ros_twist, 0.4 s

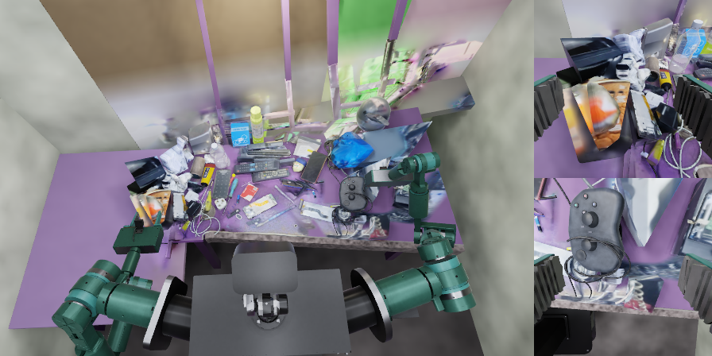R 439 -451 254, 25 0 -97, -1 -100 -1, 80. L 359 457 247, 93 -3 -38, -1 -100 3, 80. Camera -119 -9 1429, 46 0 -89, -4 -100 -2

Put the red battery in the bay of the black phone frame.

right_twist: {linear: {x: 0.002, y: -0.001, z: 0.002}, angular: {x: 0.00, y: -0.01, z: 0.00}}
right_gripper: {position: 0.080}
left_twist: {linear: {x: 0.051, y: -0.125, z: -0.034}, angular: {x: 0.10, y: 0.28, z: -0.22}}
left_gripper: {position: 0.080}
